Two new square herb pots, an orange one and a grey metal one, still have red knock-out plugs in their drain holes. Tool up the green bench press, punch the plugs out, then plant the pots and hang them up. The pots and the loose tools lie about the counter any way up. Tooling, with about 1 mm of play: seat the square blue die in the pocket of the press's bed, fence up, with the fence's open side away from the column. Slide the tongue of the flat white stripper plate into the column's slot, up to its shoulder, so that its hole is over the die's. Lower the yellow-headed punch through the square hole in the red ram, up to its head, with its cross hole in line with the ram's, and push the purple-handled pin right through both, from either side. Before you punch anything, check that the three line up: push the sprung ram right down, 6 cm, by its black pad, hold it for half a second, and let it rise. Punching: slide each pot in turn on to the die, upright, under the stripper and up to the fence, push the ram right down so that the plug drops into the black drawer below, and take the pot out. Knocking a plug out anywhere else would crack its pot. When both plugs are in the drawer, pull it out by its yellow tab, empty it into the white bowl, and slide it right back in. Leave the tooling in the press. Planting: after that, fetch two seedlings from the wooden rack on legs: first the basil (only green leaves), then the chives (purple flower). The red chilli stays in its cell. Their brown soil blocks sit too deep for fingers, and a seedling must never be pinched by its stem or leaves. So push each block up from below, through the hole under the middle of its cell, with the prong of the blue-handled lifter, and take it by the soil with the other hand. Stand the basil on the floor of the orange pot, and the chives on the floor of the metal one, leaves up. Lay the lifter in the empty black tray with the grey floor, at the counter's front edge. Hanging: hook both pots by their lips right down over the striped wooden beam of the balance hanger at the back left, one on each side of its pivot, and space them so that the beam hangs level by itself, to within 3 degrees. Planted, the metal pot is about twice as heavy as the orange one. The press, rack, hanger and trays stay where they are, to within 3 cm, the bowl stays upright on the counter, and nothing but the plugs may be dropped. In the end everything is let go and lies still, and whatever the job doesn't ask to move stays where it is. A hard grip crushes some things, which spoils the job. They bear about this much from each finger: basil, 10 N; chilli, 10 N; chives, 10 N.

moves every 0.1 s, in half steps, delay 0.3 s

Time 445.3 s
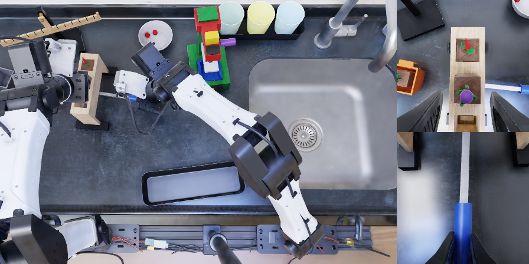C576 R460709327452587509513497599016 L426684331504584554600501492047

L505534512
L505530512
L505528512
L505528512
L504526507
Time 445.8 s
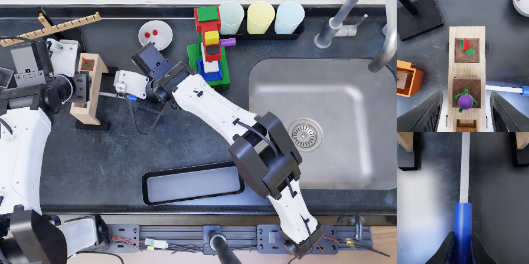C576 R460709327452587509513497599016 L426686331504584553600501491047

L503518503
L501508502
hold
hold
hold
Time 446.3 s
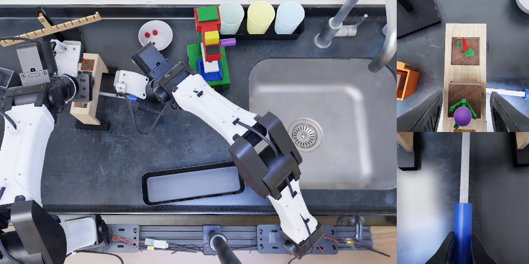C576 R460709327452587509513497599016 L427689333505585552600499492047

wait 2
L497504497
L496506498
L496504498
L496502498
L497500500
L496500501
